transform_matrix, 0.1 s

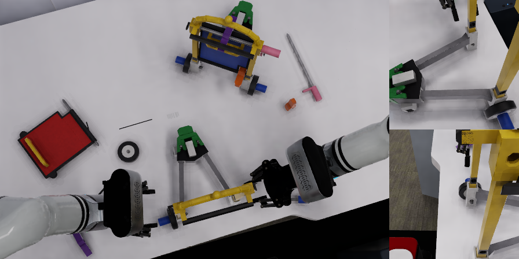R 251 -94 58, 0 65 -76, 100 1 1, 28. L 274 109 67, 0 -48 -88, -98 19 -10, 58. Camera 163 50 978, 25 -7 -97, -27 -96 0
right matrix: -0.009 1.000 -0.001 0.251 0.762 0.007 0.647 -0.094 0.647 0.005 -0.762 0.058; gripper: 0.028
left matrix: -0.216 -0.976 0.000 0.274 -0.858 0.190 -0.477 0.109 0.466 -0.103 -0.879 0.067; gripper: 0.058

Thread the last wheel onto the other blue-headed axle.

right matrix: 0.047 0.998 0.032 0.237 0.810 -0.057 0.583 -0.135 0.584 -0.001 -0.812 0.061; gripper: 0.029
left matrix: -0.562 -0.825 0.056 0.307 -0.772 0.500 -0.392 0.111 0.296 -0.264 -0.918 0.070; gripper: 0.059
